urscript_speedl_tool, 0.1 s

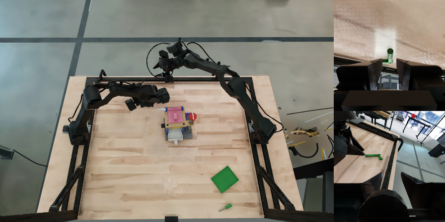R -55 937 678, -83 55 -2, -20 -27 94, 43. L -148 992 548, -37 74 57, -83 1 -55, 23. Camera 1027, 1 91 42, 100 -1 0

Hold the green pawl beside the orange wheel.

speedl(in_tool([0.000, 0.000, 0.000, 0.00, 0.00, 0.00]), a=5) # right
rq_move(117) # right
speedl(in_tool([0.007, 0.001, 0.034, 0.05, 0.00, 0.03]), a=5) # left
rq_move(161) # left
